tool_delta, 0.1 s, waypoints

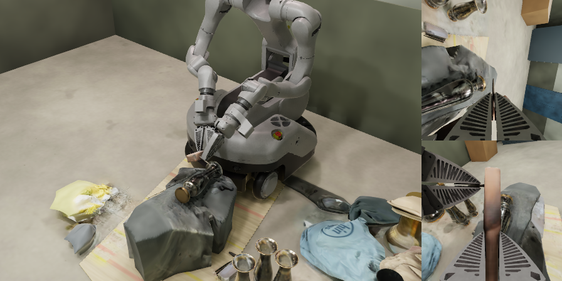R -27 1068 1479, -4 68 -73, -95 20 23, 27. L -21 1010 1364, -59 57 -57, -30 -81 -50, 5. Camera 1470, 0 56 83, 100 0 0

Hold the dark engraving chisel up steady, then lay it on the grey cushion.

R499498500501500500473 L498500500500500501497
